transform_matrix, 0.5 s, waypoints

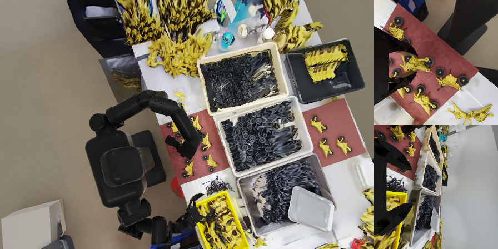R 370 -335 195, 93 26 -26, 27 -96 0, 94. L 344 -24 45, 7 5 -100, 77 63 9, 50. Camera 343 -13 1511, 3 8 -100, 94 -34 0
right matrix: 0.250 0.268 0.930 0.370 0.073 -0.963 0.258 -0.335 0.965 0.004 -0.261 0.195; gripper: 0.094
left matrix: -0.636 0.769 0.068 0.344 0.772 0.633 0.053 -0.024 -0.002 0.087 -0.996 0.045; gripper: 0.050

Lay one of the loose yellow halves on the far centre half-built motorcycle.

left matrix: -0.618 0.784 0.066 0.344 0.786 0.616 0.043 -0.028 -0.007 0.079 -0.997 0.038; gripper: 0.039
